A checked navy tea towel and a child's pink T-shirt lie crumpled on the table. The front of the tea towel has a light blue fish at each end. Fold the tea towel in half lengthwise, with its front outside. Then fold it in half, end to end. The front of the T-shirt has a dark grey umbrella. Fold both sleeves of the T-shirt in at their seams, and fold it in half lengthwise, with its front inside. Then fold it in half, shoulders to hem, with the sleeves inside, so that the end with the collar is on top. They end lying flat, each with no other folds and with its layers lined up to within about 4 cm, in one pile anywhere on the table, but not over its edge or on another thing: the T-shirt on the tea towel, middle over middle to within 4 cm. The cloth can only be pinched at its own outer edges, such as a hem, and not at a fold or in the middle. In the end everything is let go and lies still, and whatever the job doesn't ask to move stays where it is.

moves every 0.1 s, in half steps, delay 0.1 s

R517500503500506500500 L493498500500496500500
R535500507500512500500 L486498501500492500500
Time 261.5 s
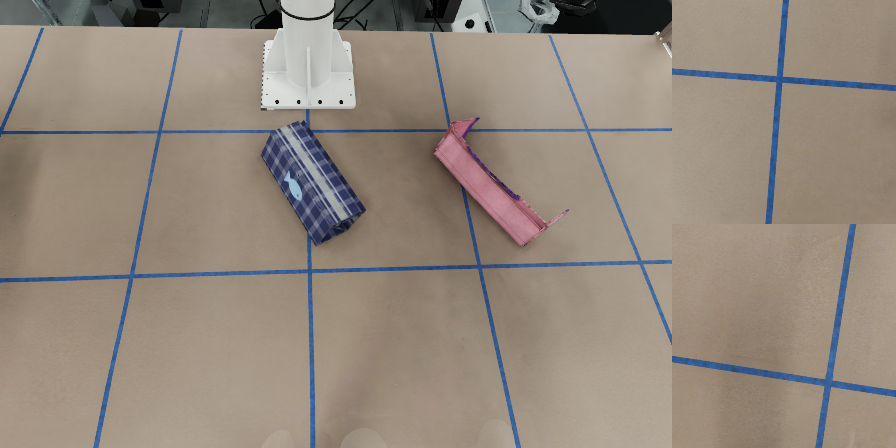C565 R309653312502600497402501482088 L690646356501600494400501491087

R581500516501530498460 L467494504500484500460
R623500525501544498460 L452492506501476503460
R661500532503558499460 L437490508501468503460
R687500538503568499490 L427488509501462503490
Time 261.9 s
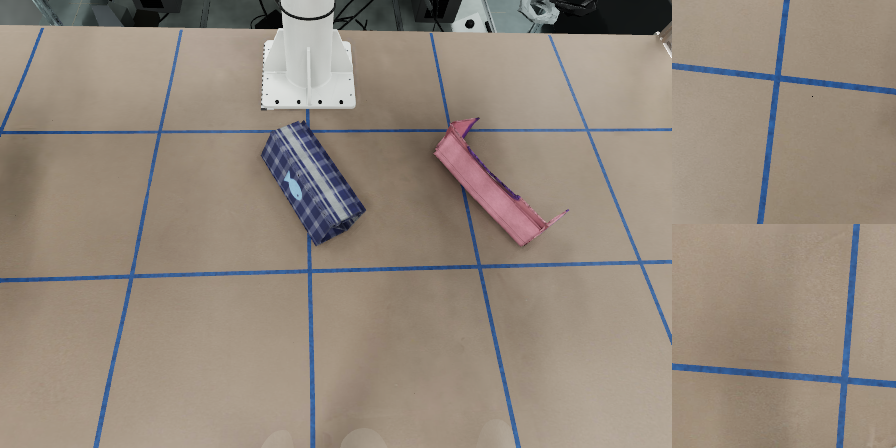C565 R318653313502600497400502492081 L687645356501600494401501486083

R702500540503572499463 L421488511501458503460
R710500543503576499478 L418488511501456503473
R715500543501578498489 L417486510501456503488
R719498543501578498489 L417486510501456503489
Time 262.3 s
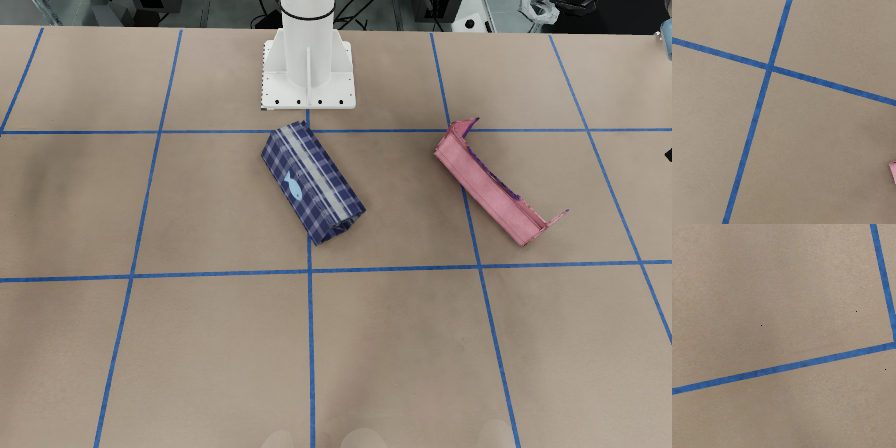C565 R341653318501600497402502522043 L678644357501600495405499469045

R721498544501578498500 L415486509502456501494
R721498544501578498500 L414486511502456501500
R721498544501578498500 L414486511502456501500
R721498544501578498500 L415486509501456503500
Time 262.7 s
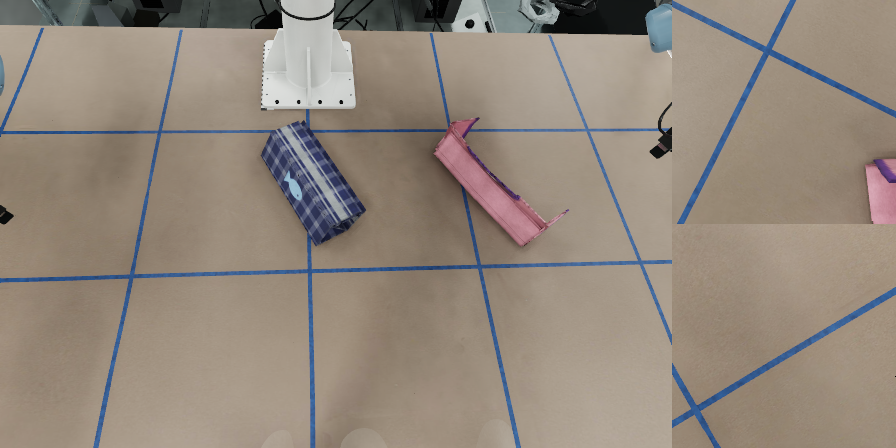C565 R367653322501600497415502552036 L668642359501600496412499452036

R721498544501578498500 L415486509501456503500
R719498543501578498500 L415486509501456503500
R721498544501578498500 L413486508501456503500
R721498544501578498500 L412486510502456501500
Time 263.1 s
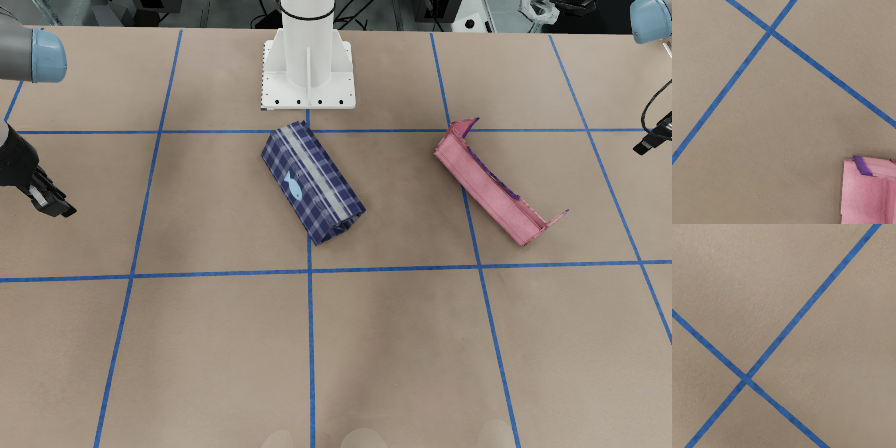C565 R393653327501600498436502577036 L658641360501600496422498437036

R720498546501578498500 L412486510502456501500
R720498546503578499500 L414486511502456501500
R720498546503578499500 L415486509502456501500
R719498543503578499500 L415486509501456503500
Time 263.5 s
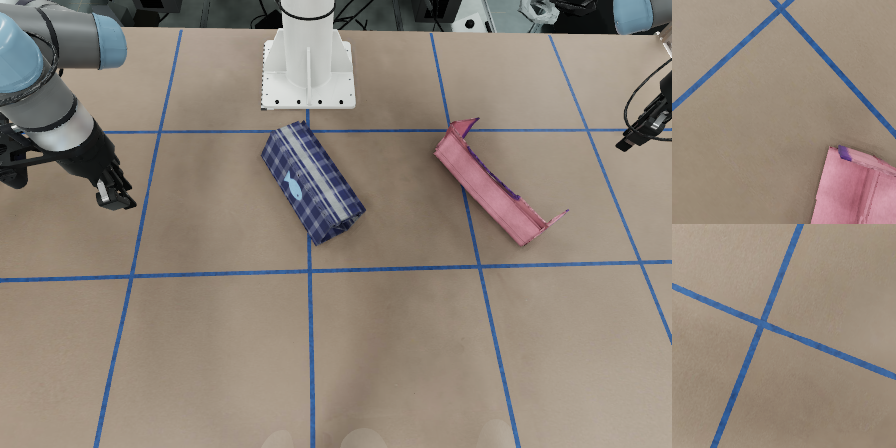C565 R419653332501600498464502593036 L648639361501600497435499424036

R719498543503580499500 L415484509501456503500
R719498543501580498500 L415484509501456503500
R721498544501580498500 L412484510502456501500
R720498546501578498500 L412486510502456501500
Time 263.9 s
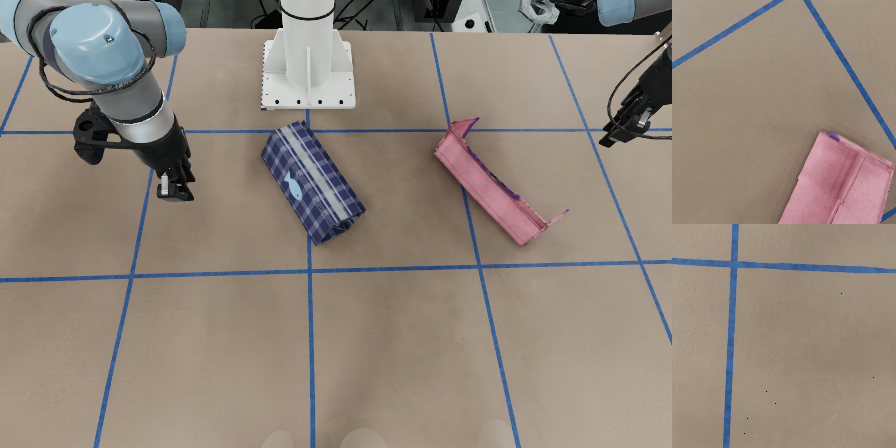C565 R445653337501600499496501600036 L638638362501600498450498413036

R720498546500578500500 L412486510502456501500
R720498546502578501500 L414486511502456501500
R721498544502578501500 L415486509502456501500
R721498544502578501500 L415486509502456501500
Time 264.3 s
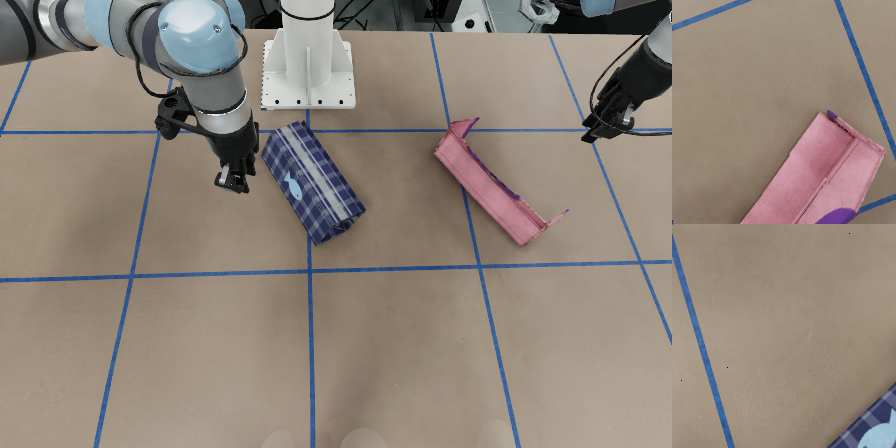C565 R471653343500600499529501596036 L627636363501600499467499406036

R721498544502578501500 L415486509502456501500
R720498546500580500500 L414486511502456501500
R714498545500578500500 L417486510502456501500
R710496543500576500500 L417486510502458501500
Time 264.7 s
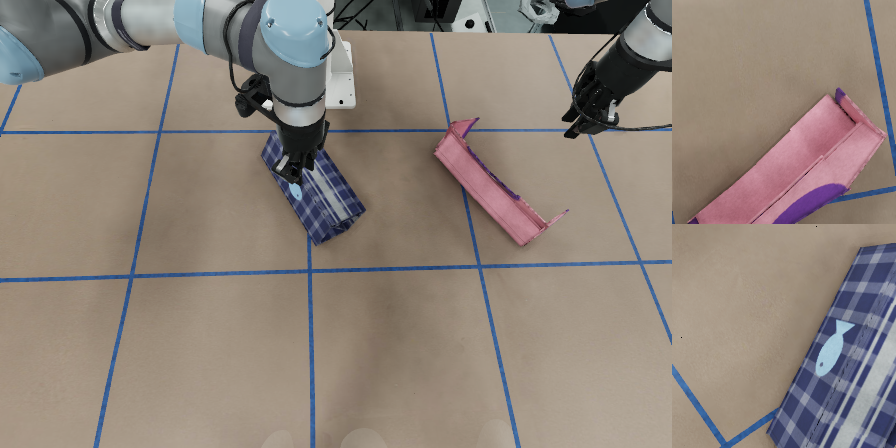C565 R497653348500600500558500581036 L617635364500600500485500401036

R677496536501562498500 L432488508500464500500
R643496530501550498500 L445490506500472500500
R597496521501534498500 L462492505500482500500
R560498513500520500500 L477494503500488500500
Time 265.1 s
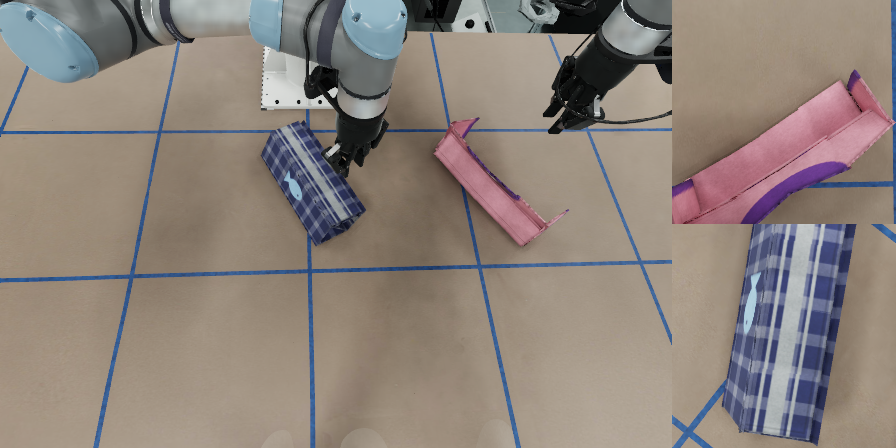C565 R519653352500600500578500563036 L609633365500600500500500400036

R533498508500510500500 L487496502500494500500
R519498504 L493498500
R510498503 L495498501
R506498501
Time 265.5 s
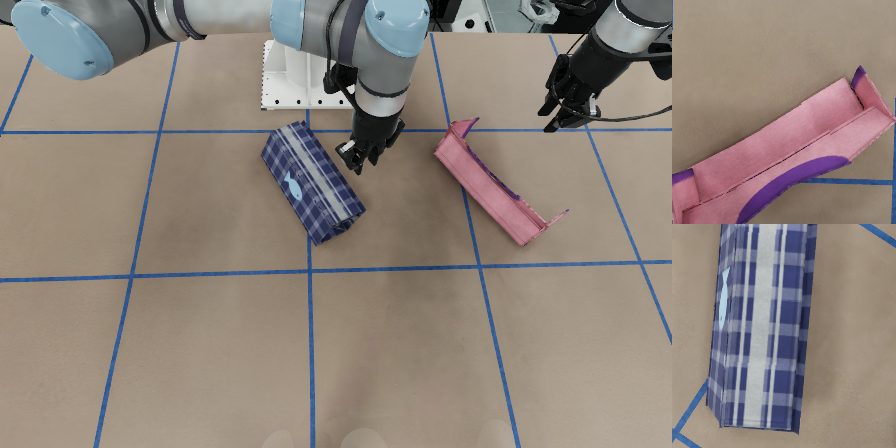C565 R524653353500600500582500557036 L607633366500600500504500400036

R504498500
hold
hold
hold
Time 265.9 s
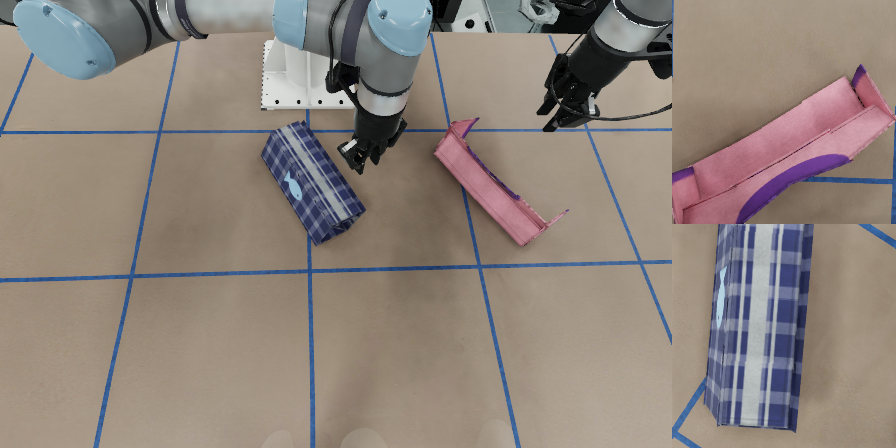C565 R525653353500600500582500557036 L606633366500600500504500400036

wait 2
R497520498
R495538497500504500500
R491588492500506500500
R486634489500510500500
R485658486500512500500
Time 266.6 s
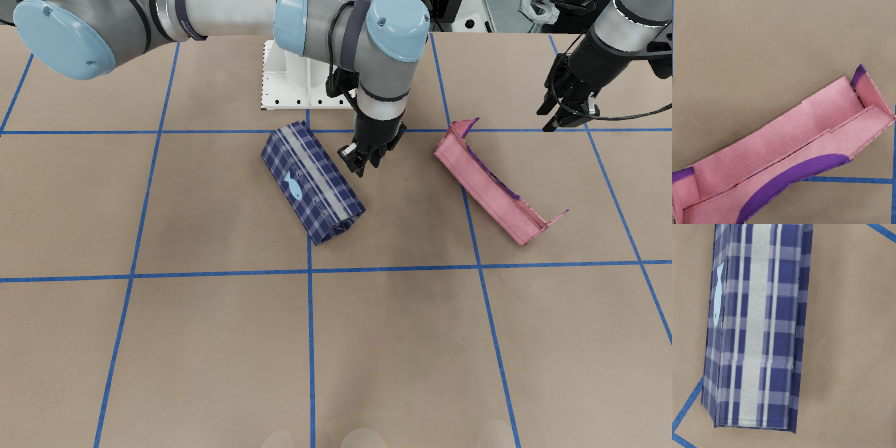C565 R525657353500600500582500557036 L606633366500600500504500400036

R485670486500512500500
R487650490499508502500
R488630493501506503500
R490596497
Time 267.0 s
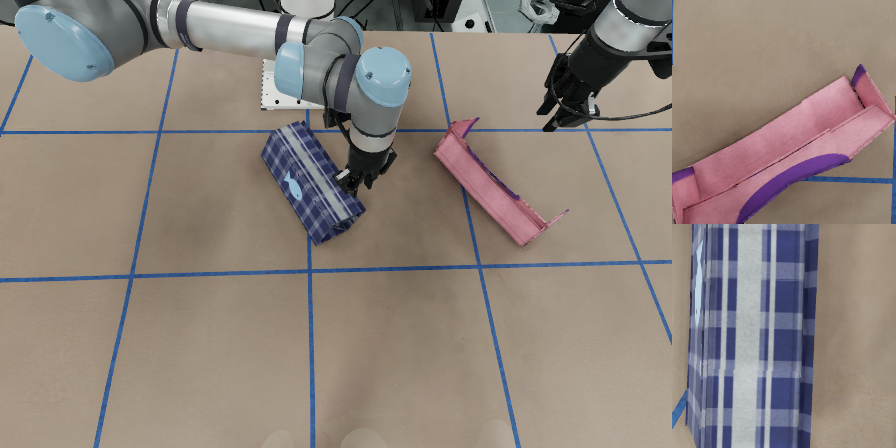C565 R524675351501600500585500553036 L606633366500600500504500400036

R491572499
R493546500500502500463
R495530501500502500463
R496518500500500500463
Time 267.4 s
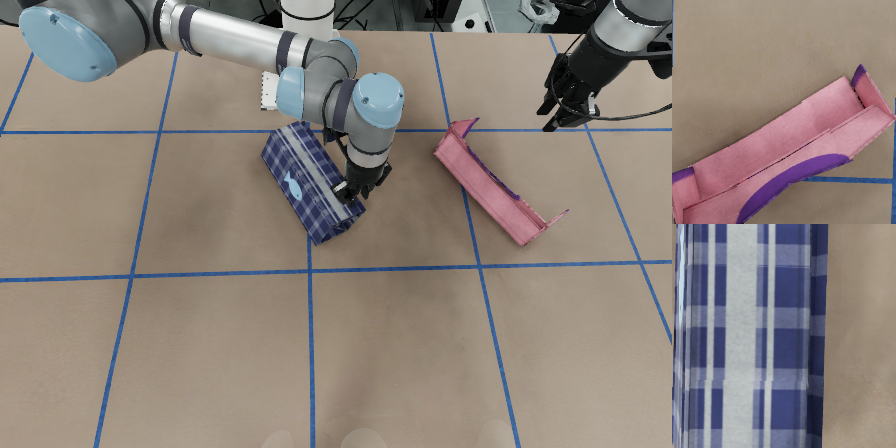C565 R524684351500600500585500552036 L606633366500600500504500400036

R496512500
R496508500500500500477
R496506500500500500489
R496504500500500500489
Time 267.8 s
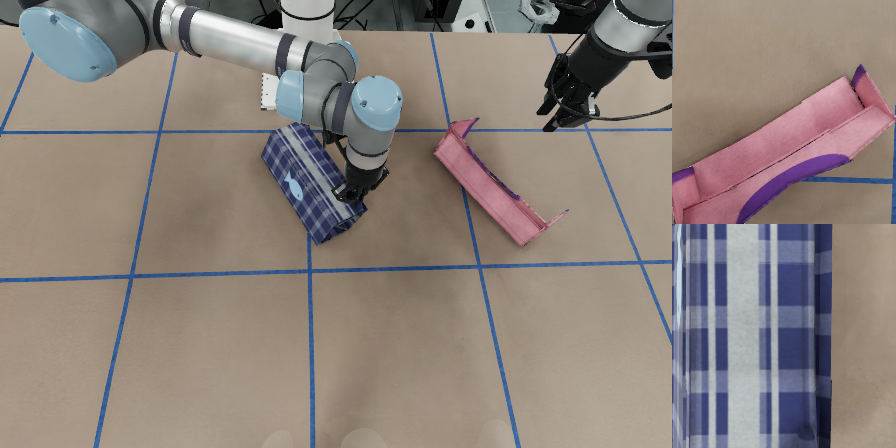C565 R524686351500600500585500552011 L606633366500600500504500400036

R496504500500500500489
hold
hold
hold
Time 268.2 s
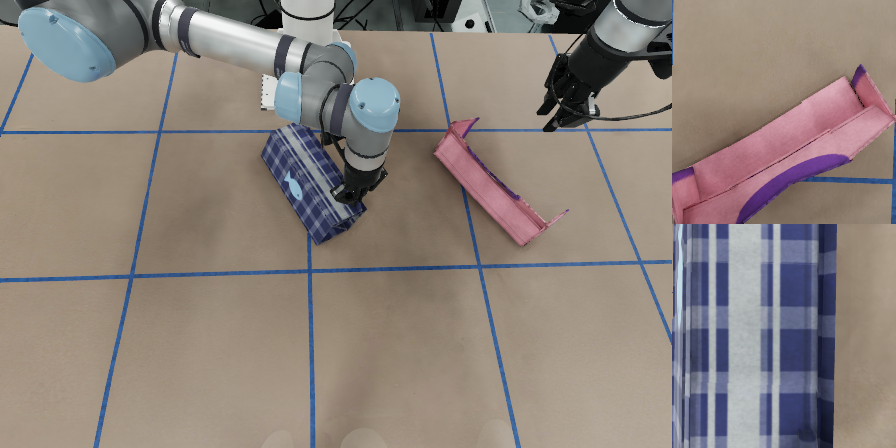C565 R523686351500600500585500552011 L606633366500600500504500400036

hold
hold
hold
hold
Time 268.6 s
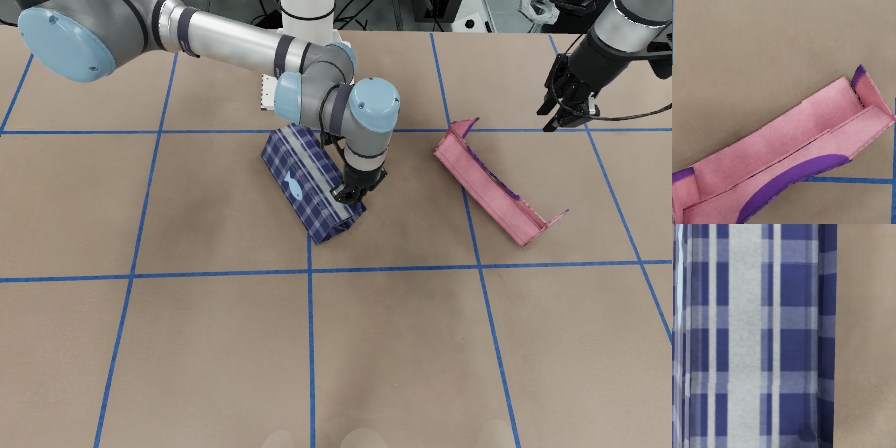C565 R523686351500600500585500552011 L606633366500600500504500400036

hold
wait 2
R505488499502488501490
R508480498502478501490
R518440494504448500490
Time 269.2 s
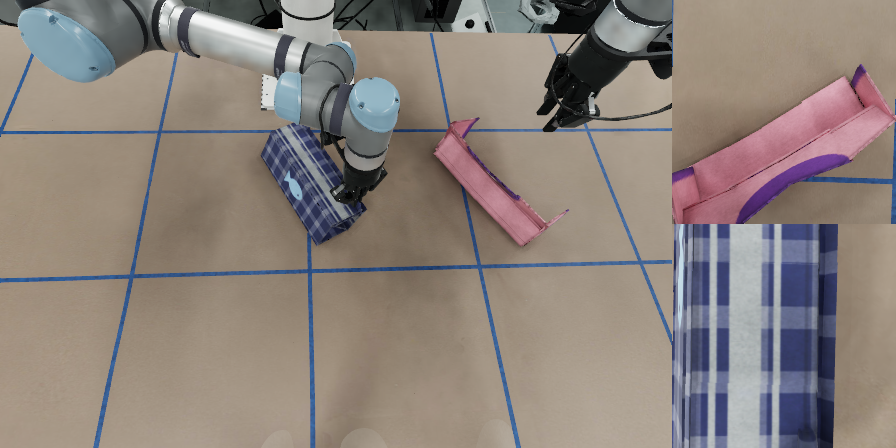C565 R523686351500600500584500554011 L606633366500600500504500400036

R525406489507422500490
R530362485509396496490
R533328485511380493490
R535306484513370489490
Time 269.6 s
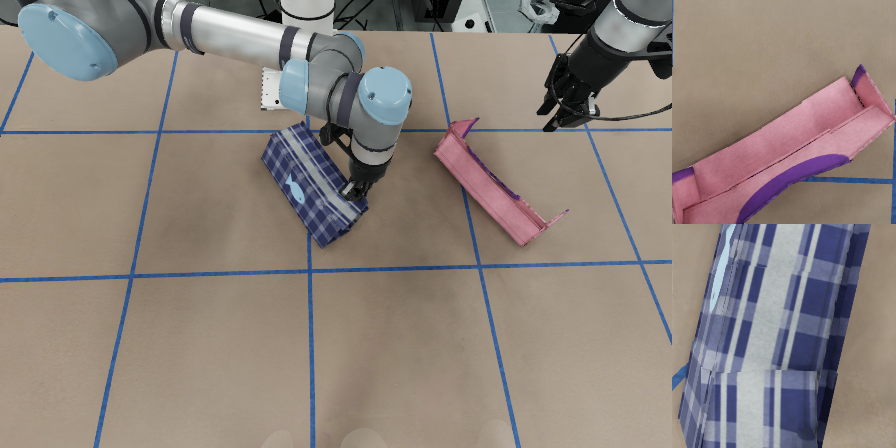C565 R525677350500600503566498575011 L606633366500600500504500400036

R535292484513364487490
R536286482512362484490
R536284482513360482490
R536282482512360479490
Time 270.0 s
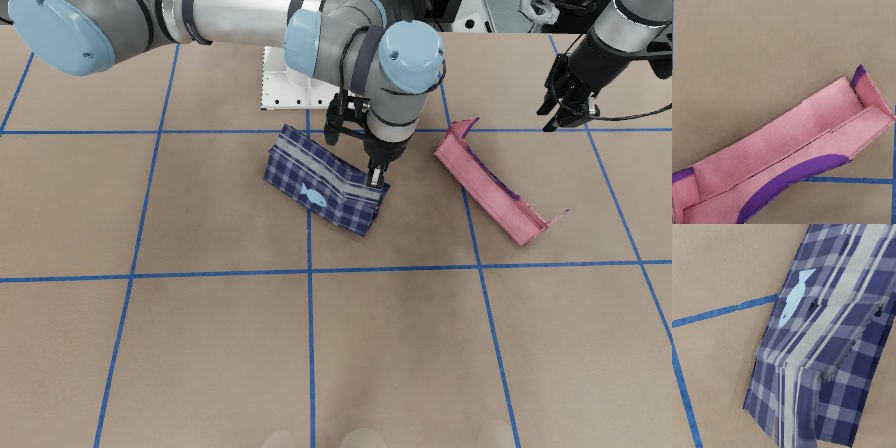C565 R530653348501600509516491598011 L606633366500600500504500400036

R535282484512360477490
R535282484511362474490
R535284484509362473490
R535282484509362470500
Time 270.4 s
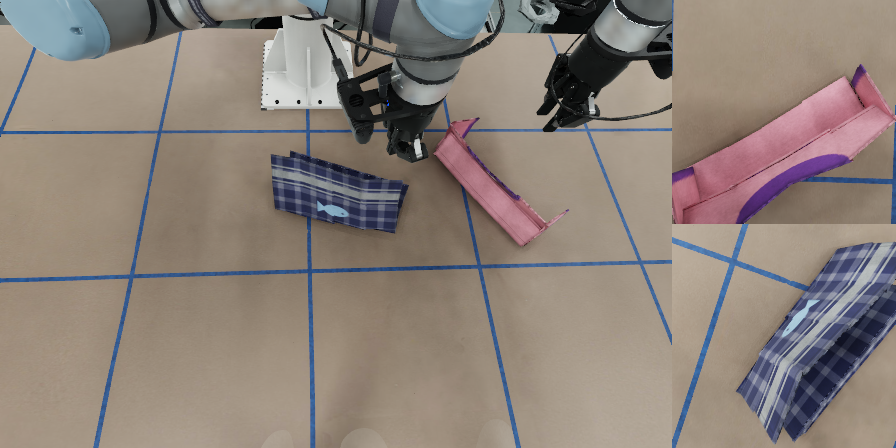C565 R534628346503599516458487590002 L607633366500600500504500400036

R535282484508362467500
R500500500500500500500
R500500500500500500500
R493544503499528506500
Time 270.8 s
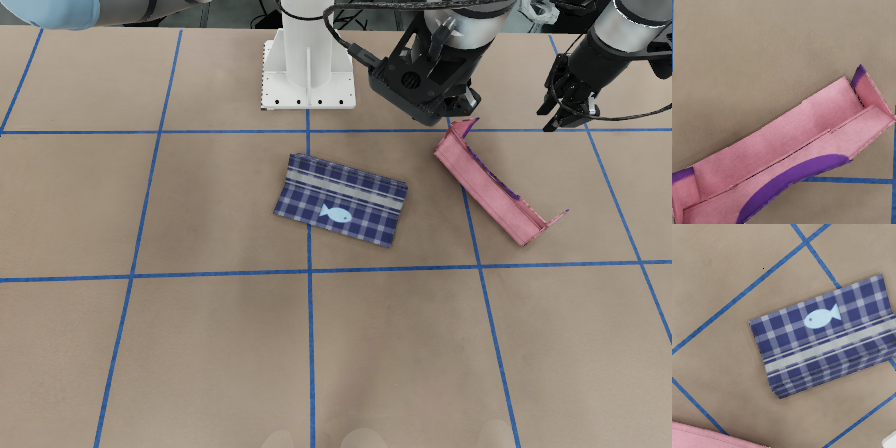C565 R538606345505598521419491558000 L607633366500600500504500400036

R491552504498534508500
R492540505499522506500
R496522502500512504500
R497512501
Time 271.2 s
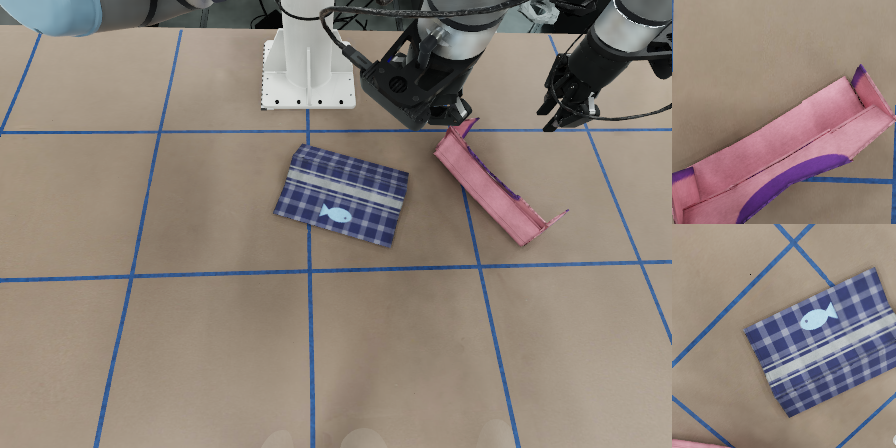C565 R537610345505598520427490567000 L607633366500600500504500400036

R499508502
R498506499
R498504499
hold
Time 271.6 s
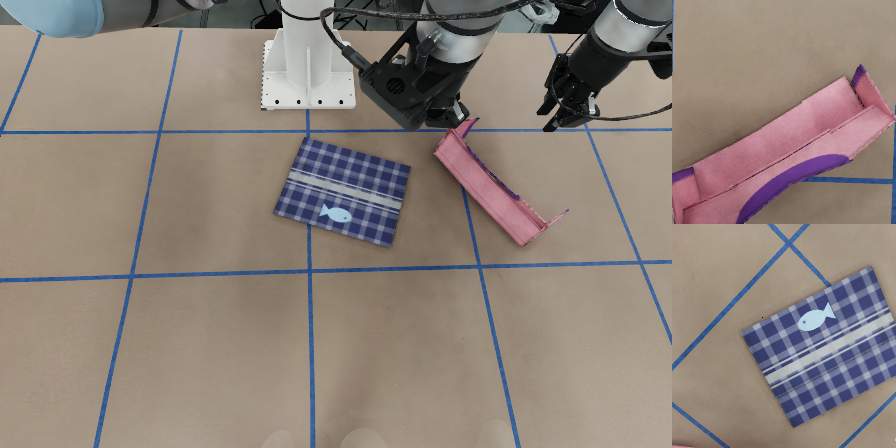C565 R537611345504598520428489569000 L607633366500600500504500400036

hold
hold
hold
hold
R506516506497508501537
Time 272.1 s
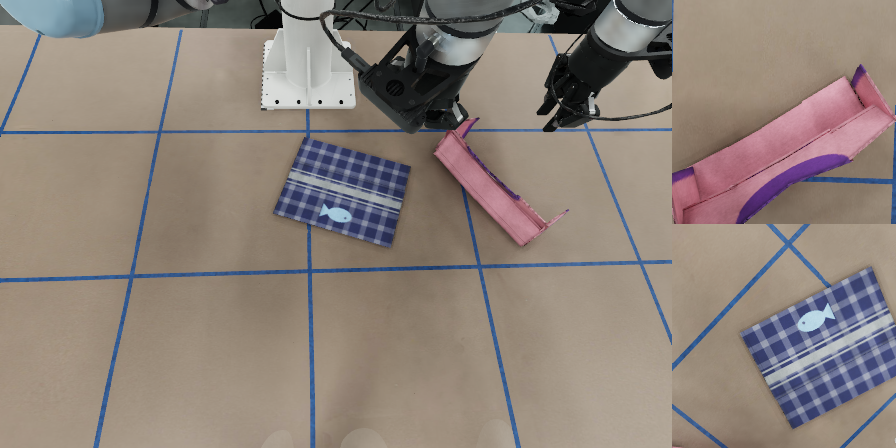C565 R537612345504598520428489569000 L607633366500600500504500400036

R510534511498518503537
R522580525495540509537
R533622538493558512537
R543660549489576514524
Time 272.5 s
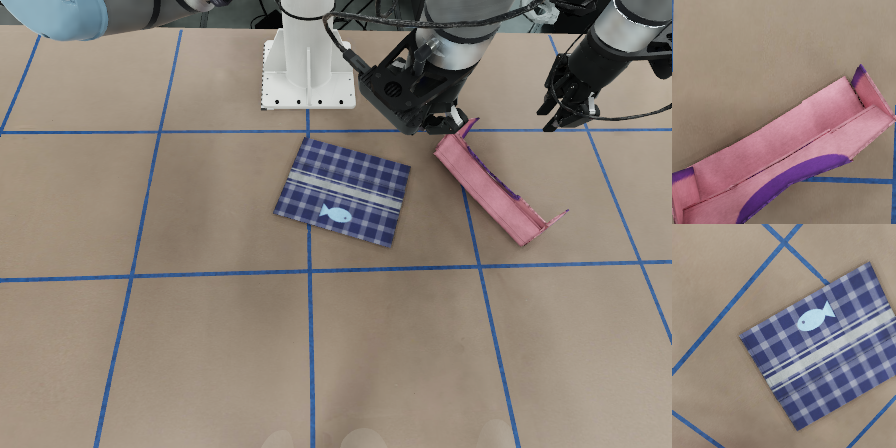C565 R538616346504598518434489574020 L607633366500600500504500400036

R549686558488588516509
R553702563485594517500
R554708565485598517500
R556712566485600514500
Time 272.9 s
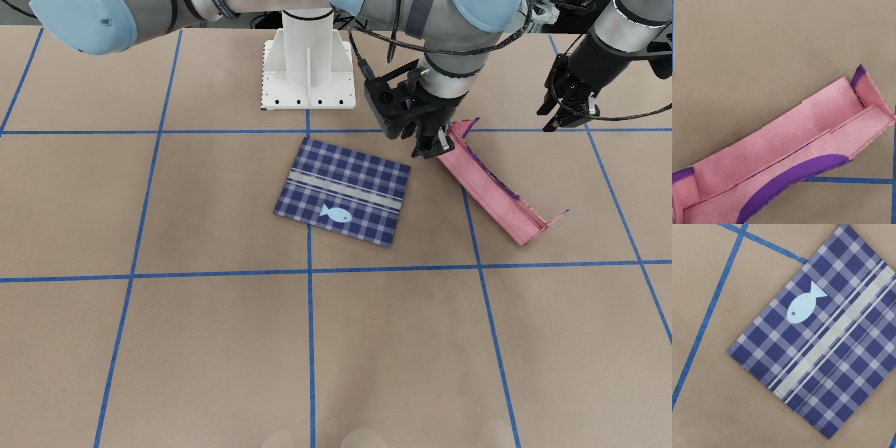C565 R543637352502599513463489592037 L607633366500600500504500400036

R555714568486602512500
R554710565485602510500
R552706564485600510500
R544674555487584506500
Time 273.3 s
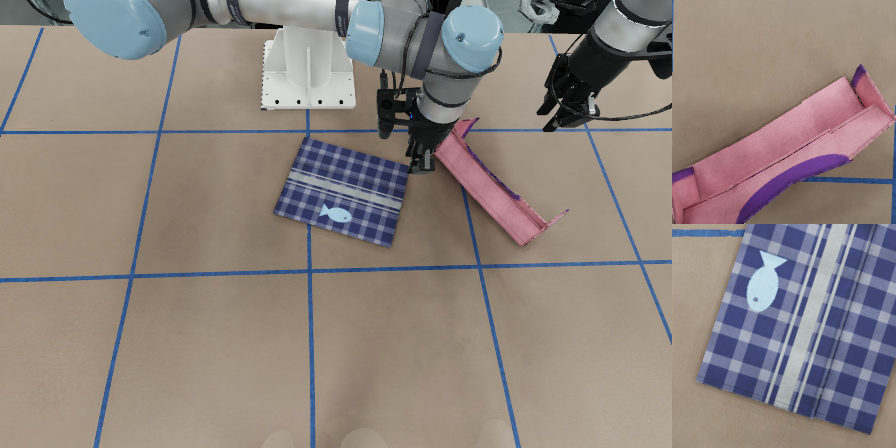C565 R550662360500600506504494600037 L606633366500600500504500400036

R536642545488568504500
R527590533492546502500
R520552521495528501500
R513526513497514501500
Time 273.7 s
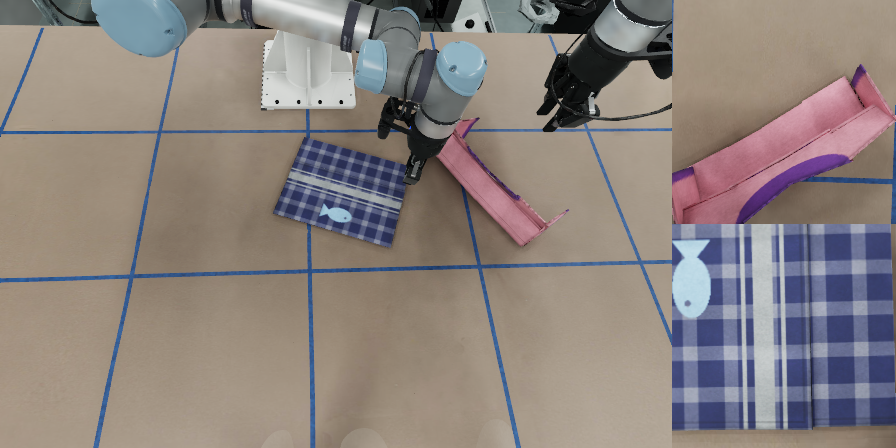C565 R554680365498600501534499594037 L606633366500600500504500400036

R509510508498508499500
R507500504
R508496502
R506496501
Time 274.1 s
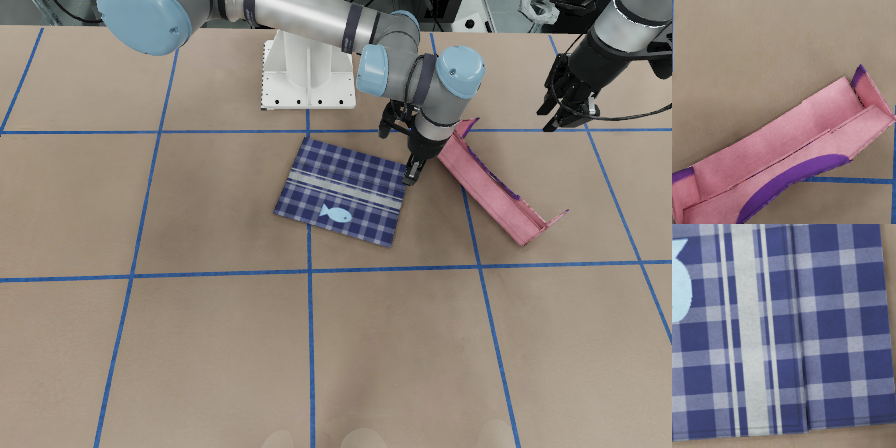C565 R555683367498600500538500592037 L606633366500600500504500400036

R504496500
R503496499
hold
hold
